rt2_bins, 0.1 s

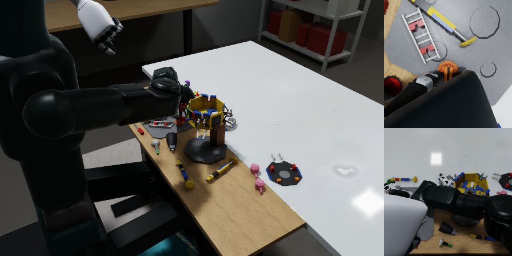R 473 142 37, -4 12 -99, 87 49 2, 12, tips -31 65 213, -23 95 206, -28 67 143, -46 80 131, -69 90 130. L 242 115 372, 38 -10 -92, -24 -97 1, 21, tips 8 74 218, 2 115 213, 16 74 153, 34 84 140, 58 94 142. Camera -34 -789 747, 42 69 -58, 85 -52 -1

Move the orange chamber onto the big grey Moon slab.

0 128 128 126 128 128 128 255 128 128 128 128 128 128 128 128 128 128 128 128 128 128 128 128 128 128 128 128 128 182 128 128 128 128 128 128 128 128 128 128 128 128 128 128 128
